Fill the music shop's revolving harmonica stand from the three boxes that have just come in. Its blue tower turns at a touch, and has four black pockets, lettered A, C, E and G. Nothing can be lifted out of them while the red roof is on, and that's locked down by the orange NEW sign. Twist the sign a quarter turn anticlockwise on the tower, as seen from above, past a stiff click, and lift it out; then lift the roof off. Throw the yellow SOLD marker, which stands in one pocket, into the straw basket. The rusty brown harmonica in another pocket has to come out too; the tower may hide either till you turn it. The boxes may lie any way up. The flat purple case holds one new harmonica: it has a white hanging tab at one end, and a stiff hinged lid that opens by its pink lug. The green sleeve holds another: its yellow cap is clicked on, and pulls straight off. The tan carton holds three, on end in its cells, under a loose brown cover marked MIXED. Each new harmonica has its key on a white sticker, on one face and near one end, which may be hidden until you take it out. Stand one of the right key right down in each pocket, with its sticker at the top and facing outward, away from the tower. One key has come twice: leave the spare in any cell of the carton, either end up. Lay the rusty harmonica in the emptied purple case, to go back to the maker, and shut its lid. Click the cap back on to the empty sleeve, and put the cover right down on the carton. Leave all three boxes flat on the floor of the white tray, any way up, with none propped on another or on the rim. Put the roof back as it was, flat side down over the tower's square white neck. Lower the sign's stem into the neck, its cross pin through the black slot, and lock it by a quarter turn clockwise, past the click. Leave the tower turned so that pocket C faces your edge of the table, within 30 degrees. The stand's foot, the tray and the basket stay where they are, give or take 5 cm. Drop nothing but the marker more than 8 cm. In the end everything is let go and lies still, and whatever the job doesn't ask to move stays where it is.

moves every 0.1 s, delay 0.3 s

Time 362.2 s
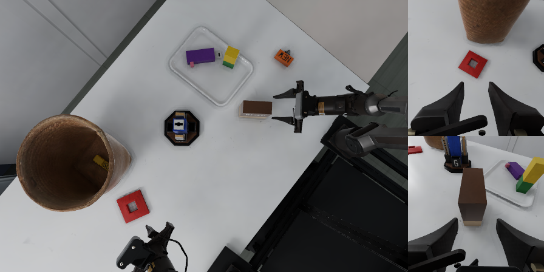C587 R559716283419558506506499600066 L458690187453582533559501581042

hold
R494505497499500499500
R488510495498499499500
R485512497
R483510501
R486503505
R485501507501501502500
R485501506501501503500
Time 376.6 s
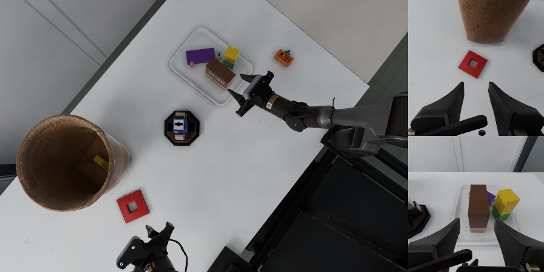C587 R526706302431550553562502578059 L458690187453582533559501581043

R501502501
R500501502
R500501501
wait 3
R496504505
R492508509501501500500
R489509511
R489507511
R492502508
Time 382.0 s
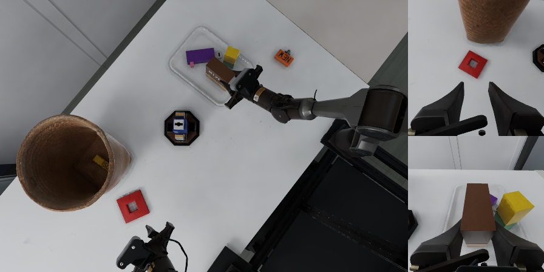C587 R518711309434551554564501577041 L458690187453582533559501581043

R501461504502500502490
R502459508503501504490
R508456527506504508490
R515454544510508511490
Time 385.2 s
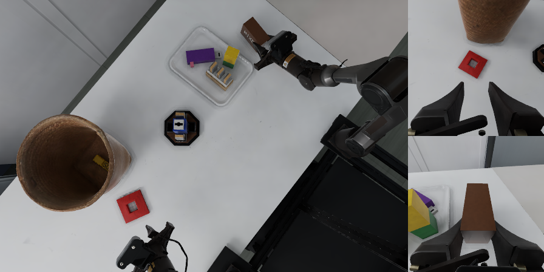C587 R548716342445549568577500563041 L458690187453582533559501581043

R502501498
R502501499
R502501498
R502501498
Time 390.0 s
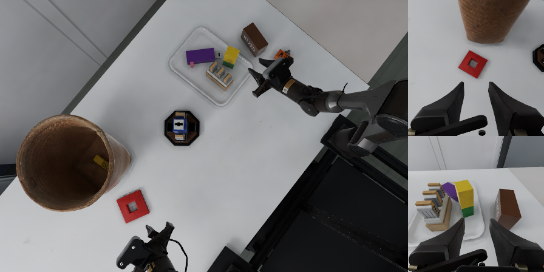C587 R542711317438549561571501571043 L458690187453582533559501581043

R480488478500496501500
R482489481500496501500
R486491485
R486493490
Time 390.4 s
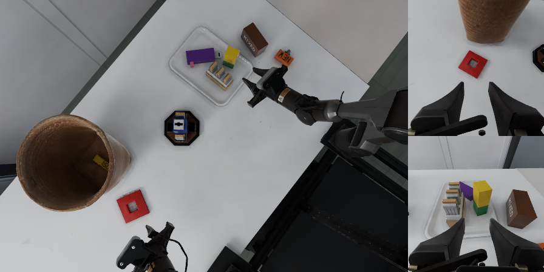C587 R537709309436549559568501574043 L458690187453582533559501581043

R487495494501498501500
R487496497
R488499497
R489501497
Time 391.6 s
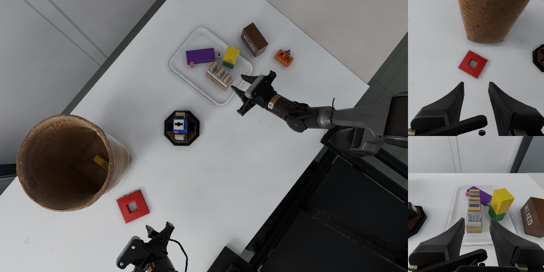C587 R527707303432548556564501577043 L458690187453582533559501581043

R497501499
R497501499
R497501499
R497501499
R497501499
R497501499
R497501499
R498501499
R498501499
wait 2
R494505502500501500500
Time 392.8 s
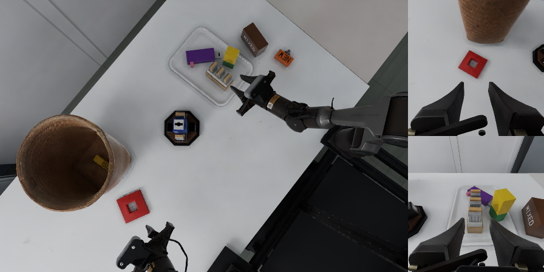C587 R527707303432548555564501577043 L458690187453582533559501581043

R489509505
R490507505500502500500
R492504507
R493502508
R493502508
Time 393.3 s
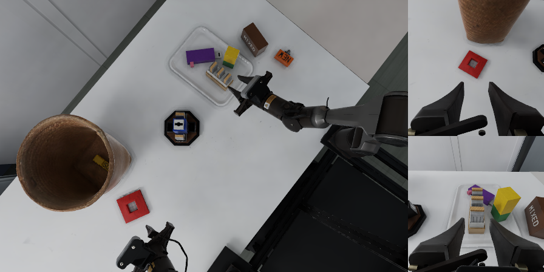C587 R525709303433549555564501577043 L458690187453582533559501581043

R495501506
R496500507
R496500509
R495500510
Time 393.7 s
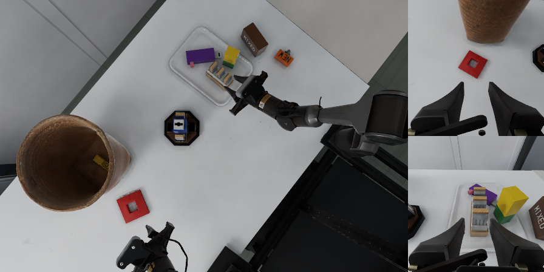C587 R522711304433550555564501577043 L458690187453582533559501581043

R495500510
R497499508
R499498507
R500497506
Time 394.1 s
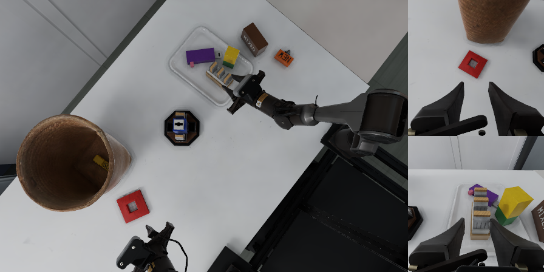C587 R520712305433550555564501577043 L458690187453582533559501581043

R501497505
R501497505
R501497505
R501498505
R501498505
R501497505
R501497505
R501497505
R501497505
R501497505
R501497505
R501497504
R501498503
hold
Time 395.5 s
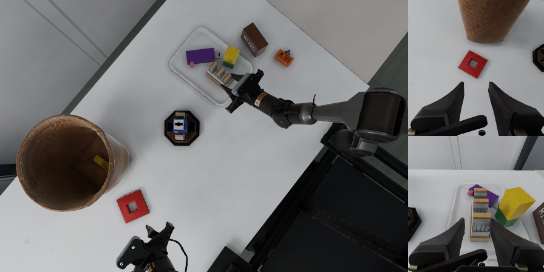C587 R519713306433550555564501577043 L458690187453582533559501581043

hold
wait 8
R500500500500500500460
R500500500500500500460
R500500500500500500473
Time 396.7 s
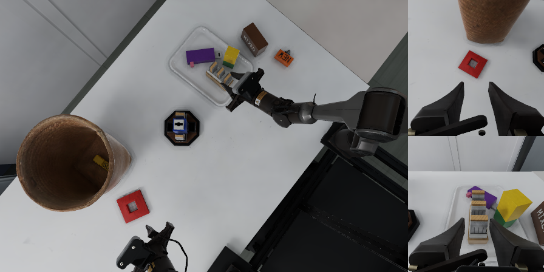C587 R519712307433549556565501576043 L458690187453582533559501581043

R500500499500500500475
R500500499500500500475
R500500499500500500475
hold
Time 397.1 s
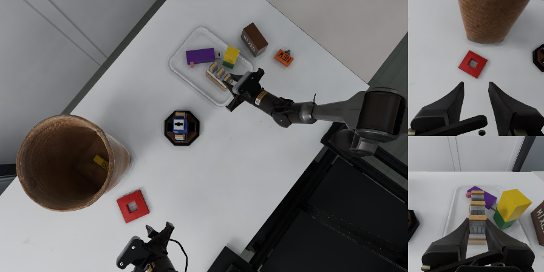C587 R519712307433549556565501576026 L458690187453582533559501581043

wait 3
R500493499
R500485499
R500478499
R499473499
R498472499
R498471499
R498479499
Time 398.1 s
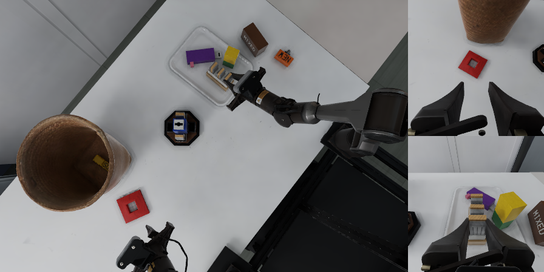C587 R520709307434549557565501576026 L458690187453582533559501581043

R497487499
R497492499
R497493499
R497493499
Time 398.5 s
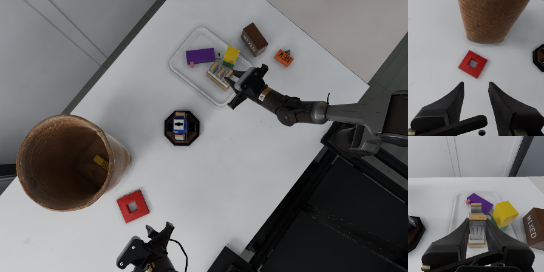C587 R520702307434549557566501575026 L458690187453582533559501581043

R497493499
R497493498
R497495499
R498497499
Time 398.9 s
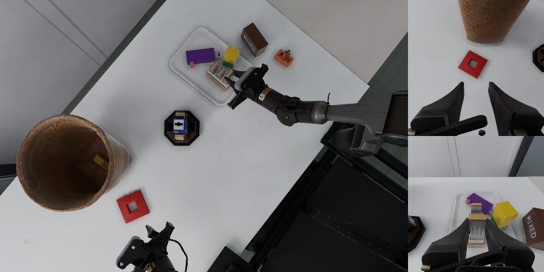C587 R520702307434549557566501576026 L458690187453582533559501581043

R498497499
R498497500
R499497500
R499497500
R498497499
R498497499
R499498500
R499498500
R499497500
R499487499 L496487509506497503500
R499476499499499500490 L492475517513494507500
R494474490494499505490 L491465524519492509500
R490477481488499509490 L492459527522491510500
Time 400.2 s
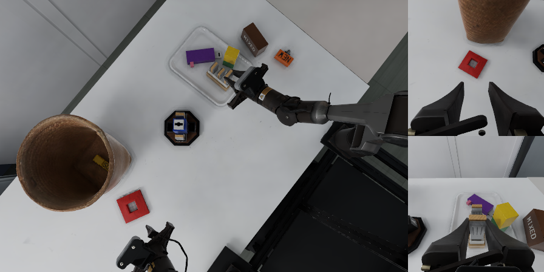C587 R520701307434549556565501576026 L458690187453582533559501581043

R487483474483499512490 L495458527523491508500
R485486469480499514490 L498459526524491506500
R484486467479500516490 L501461525524493505500
R484485466479500516490 L504462524525494504500
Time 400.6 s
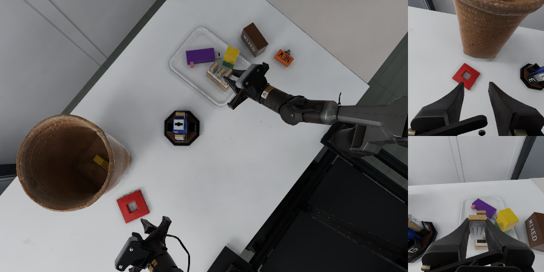C587 R518693304431549553564510576026 L456682194444571543553490584043

R484484467479500516490 L507464523525496502500
R484483467480499516490 L510467522525496501500
R484483467480499516490 L514472520525497499500
R484483467480499516490 L516475520526498496500
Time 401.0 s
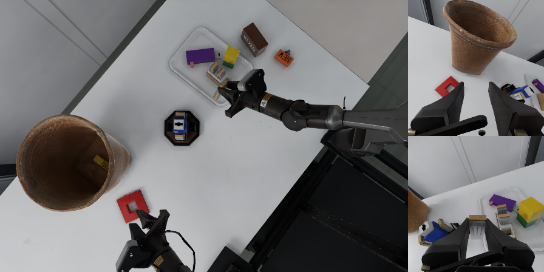C587 R514690294423548542561537570026 L456671203437556554546471584043

R484483467479500516490 L518478518524499495500
R484481469480500517490 L520479517524500494500
R483479470480501518490 L522482515524501493500
R483479470480500518490 L523484514524502492500
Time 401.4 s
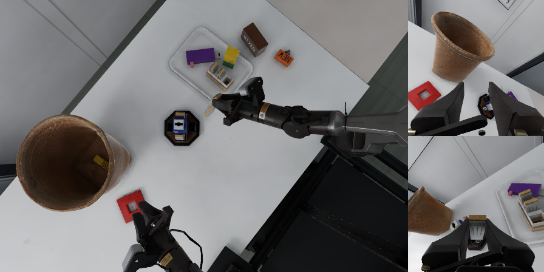C587 R509686283416544531554562557026 L461663210436541565543449574043

R483480469480500517490 L524487513523503490500
R483483469480500517490 L525489513522505489500
R483485469480500516490 L528493512521506488500
R483486470480500516490 L530496511520507487500
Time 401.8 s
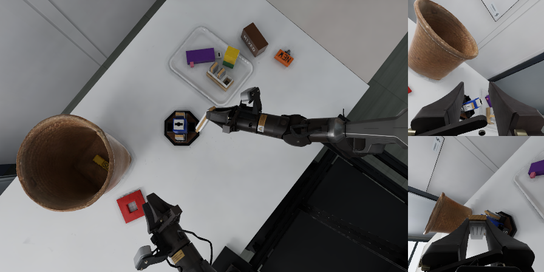C587 R504680273409534523541582540026 L468659216440529574537428559043

R484486470480500516490 L531501510518507486500
R484485470480501516490 L531504509517508485500
R485486472482501515490 L529508507514508485500
R487488477484501513490 L526509505511507487500
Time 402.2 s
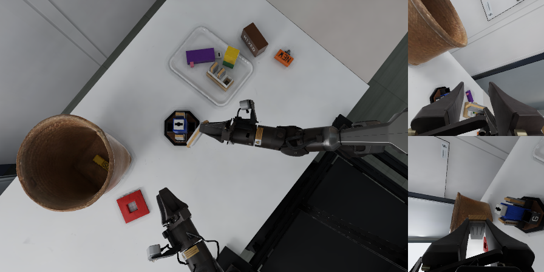C587 R499676262404523518526595519026 L476658220447520582527412539043

R489490482486501511490 L523509504509506489500
R493494489491501508490 L516505503506504493500
R494495491492501507490 L509504504504503495500
R494496491493501506490 L505505506503502496500
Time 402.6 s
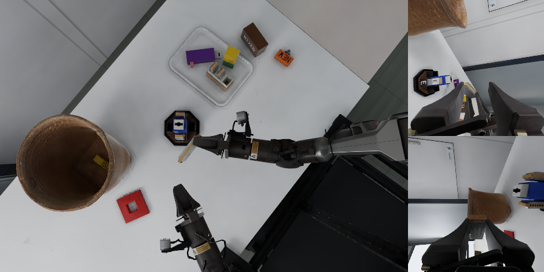C587 R495672253402511515511599500026 L485662223456516588513404524043

R494496491493501506490 L504507507502502496500
R494496491494500505490 L504507507501502497500
R495496492494500505490 L504507506501501497500
R495496493495500505490 L504506506501501498500
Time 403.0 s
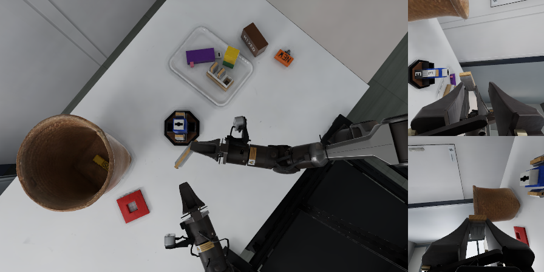C587 R493670249401506515504599491026 L488663224460515590507402519043

R495497493495501505490 L503505506502501498500
R496498495496501504490 L502504504
R497499497497501502490 L501503502
R498500499 L501502500
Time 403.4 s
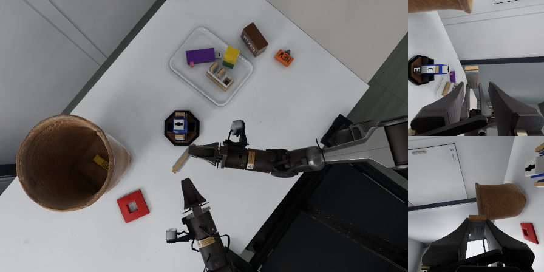C587 R492669247401502515500599485026 L489665227461516591504402519043

L501502499
L501502499
L501502499
L501502499
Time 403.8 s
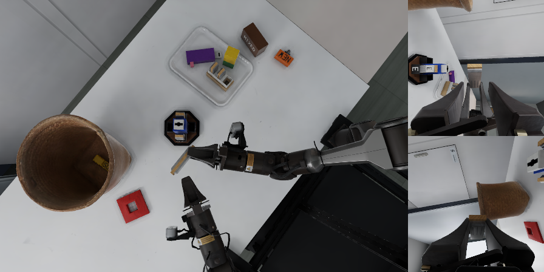C587 R491668246401501515498598482026 L489665228462515591504402518043

L501502499
hold
hold
hold
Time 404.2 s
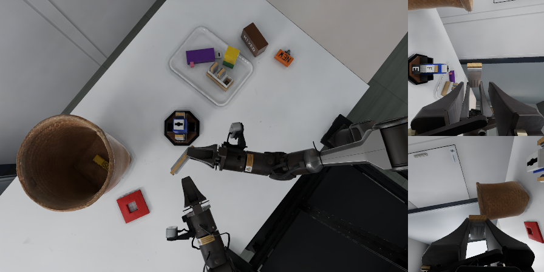C587 R491668246401500515498598482026 L489666227462515591504402518043

hold
R509500512
R518501524
R519501525
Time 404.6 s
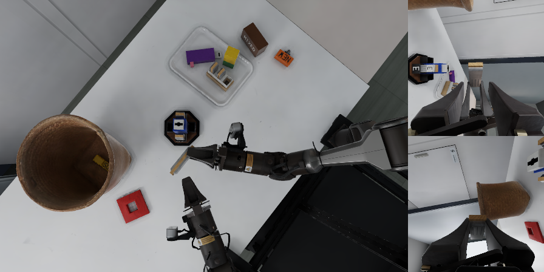C587 R491668246401500516497598481026 L489666227462515591504402517043

R520497526 L507499508499503499500
R518495523502499501490 L513498514499506498500
R517496521 L515496517499506498500
R515497518 L513496516499506499500
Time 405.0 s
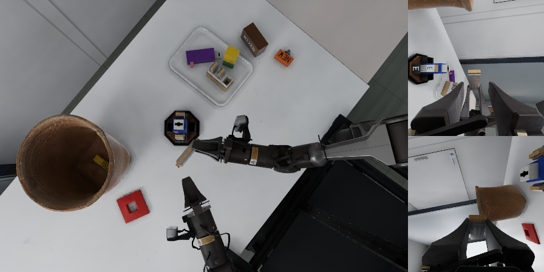C587 R495670251401501516498598481026 L489666227462515591504402517043

R513497514 L510497513498505500500
R509497509 L506498512498503500500
R506497505 L503499511
R504498503 L501499511
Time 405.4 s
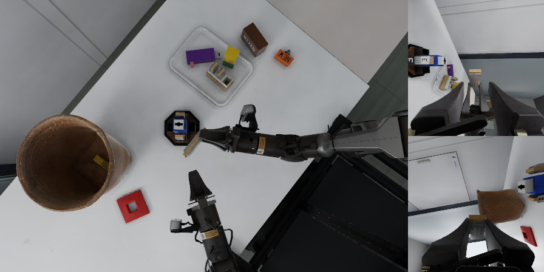C587 R499669258401501515498598481026 L494665232468515594502401517043

R504498503 L499499510499501500500
R504498503 L499499510
R504498503 L499499509
R504498503 L499498506
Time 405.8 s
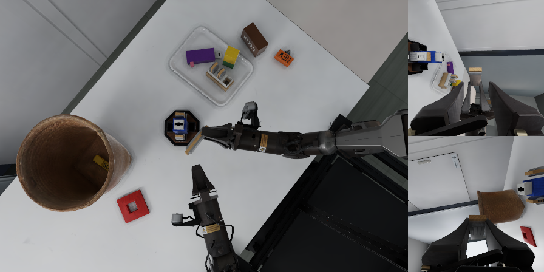C587 R500669259401500515498598481026 L495665235471517594503402518043

R504498503 L499497504
R504498503 L499497503
R503498502 L499497502
R502499501 L499497502
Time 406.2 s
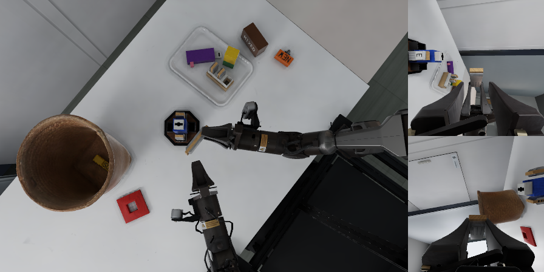C587 R500669259401500515498598481026 L495666237472518594502402519043

L499496502
L499496502
L499496502
L499497502
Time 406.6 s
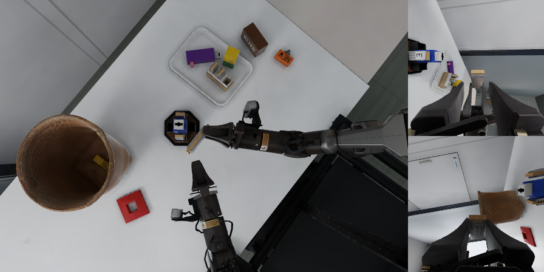C587 R501668260401500515497598482026 L495666237472518594502402519043

L499497502
L499498501
L500498501
L499498501
L499498501
L499498501
hold
L497500508
L495502513500499501500
L496503511
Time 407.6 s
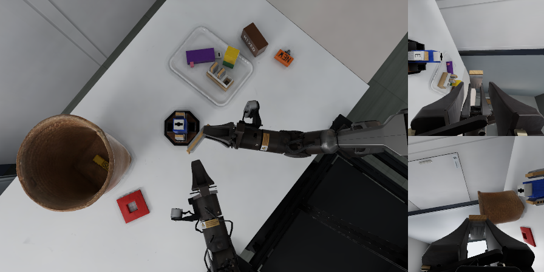C587 R501668260401500515497598482026 L495665238472517594502402518043

L497501511
L497498510
L497497511
L499497507
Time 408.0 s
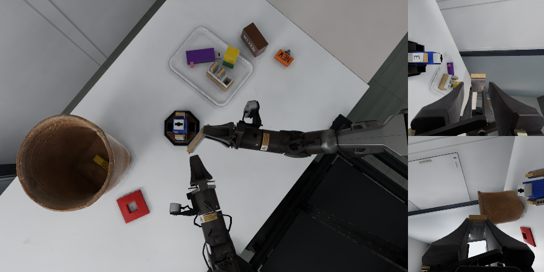C587 R501668260401500515497598482026 L494667241471518594502402520043

L499497507
L498497507
L498497509
L498497508
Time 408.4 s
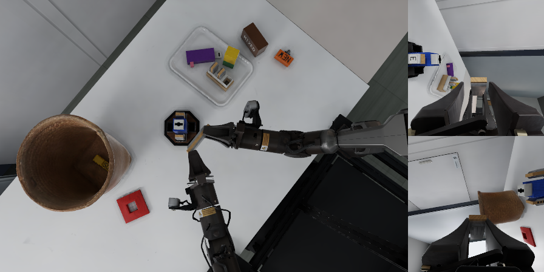C587 R501668260401500515497598482026 L493667244471518594503402520043

L499497505
L500497503
L500496502
L500496501
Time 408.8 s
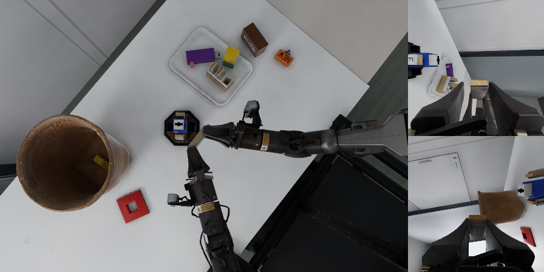C587 R501668260401500515497598482026 L492668246471519594502402520043

L500496501
L500496501
L500496501
L500496501
L500497500
L500497500
L500497501
L500497501
L500497500
L500496500
L500496500502500500460
L500497500502500500460
L500497500502500500474
L500498500501500500475
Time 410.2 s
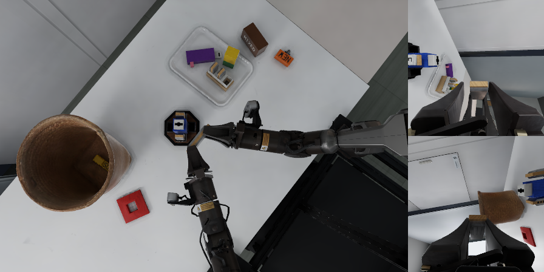C587 R501669260401500515498598482026 L492667247471518594503402520035

L500498500501500500475
L500498500501500500475
L500498500
L500498500
L500498500
L500498500
hold
L500498500
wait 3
R500500500500500501517
R500500500500500501517
R500500500500500500513
R500503499
R500505499
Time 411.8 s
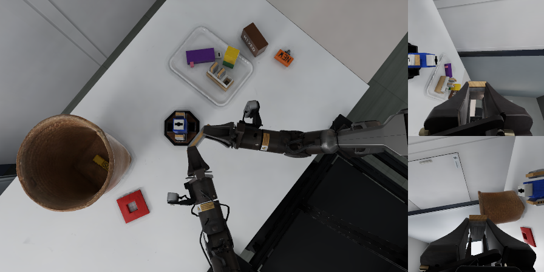C587 R501668260401499515496598482034 L492667247471517594503402519026

R499505499
R499506499
R499506499
R507506498
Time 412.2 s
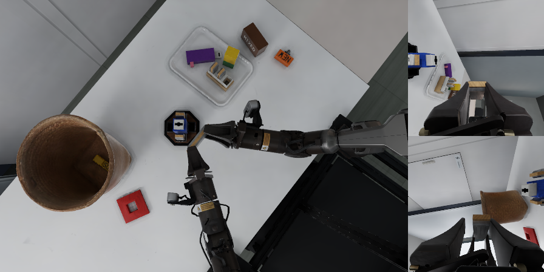C587 R501667260401497515495598482041 L492667247471517594503402519026

R513506497
R516507496
R512508497
R510507497
R509508497
R510508496
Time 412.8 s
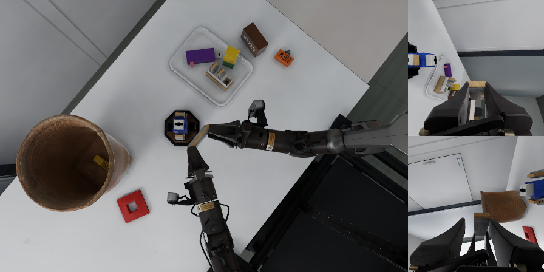C587 R505666260401497515495598482041 L492667247471517594503402519026

R510508496
R510508497
R510508497
R507508497
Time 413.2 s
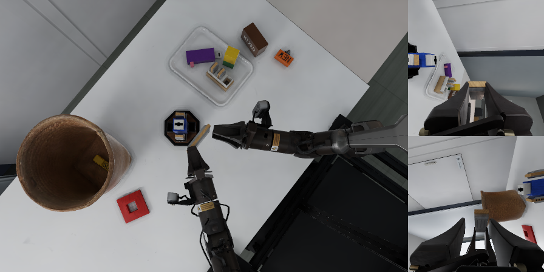C587 R508666259401497515494598481041 L492667247471517594503402519026

R504508497
R502508498
R501508498501500497500
R501507498501500497500
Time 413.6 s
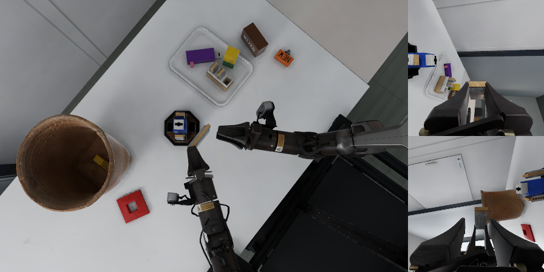C587 R510666259401497515494598481041 L492667247471517594503402519026

R501508498501500497500
R501508498501500497500
R501507498501500497500
R501508498501500497500
R501508498501500497500
R501508498501500497500
R501508498501500497500
R501508498501500497500
R501508498501500497500
R503502495509498498500 L496502499496500507490
